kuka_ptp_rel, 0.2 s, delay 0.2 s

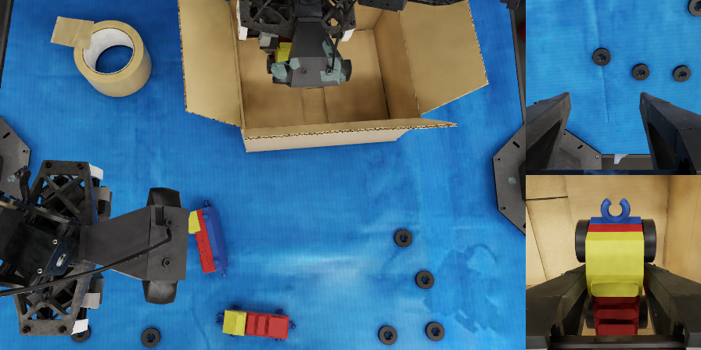R joints -23 22 -5 2 66 -119, 185 -26 106, 1 13 -99, -9 99 13, 31. L joints -22 -9 15 0 84 -22, -118 184 211, 0 0 -100, -100 0 0, 42. Camera -135 11 681, 21 -2 -98, 1 -100 2

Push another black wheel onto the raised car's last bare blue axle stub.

R: PTP_REL {A1 0.05, A2 0.56, A3 -0.05, A4 -0.11, A5 -0.43, A6 -0.04}
R: GRIP(20.4)
L: GRIP(43.4)
